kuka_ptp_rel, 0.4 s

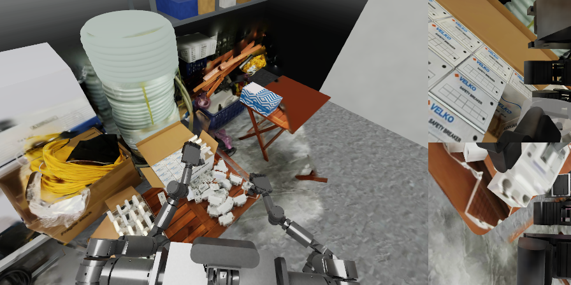R joints -80 78 -144 87 105 40 93, 564 -217 88, 9 25 -96, -94 33 0, 31, tips -59 -70 133, -70 -117 137, -38 -117 124, -6 -90 64. L joints -104 -120 112 -86 -88 -19 149, 664 207 276, 33 29 -90, 86 30 41, 0, tips -61 106 95, -55 109 109, -27 121 113, -11 105 33. Camera -44 32 1254, 64 2 -77, 7 -100 3

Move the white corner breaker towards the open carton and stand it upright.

R: GRIP(15.2)
L: PTP_REL {A1 -1.03, A2 0.42, A3 2.23, A4 1.60, A5 2.13, A6 -4.67, A7 -2.08}
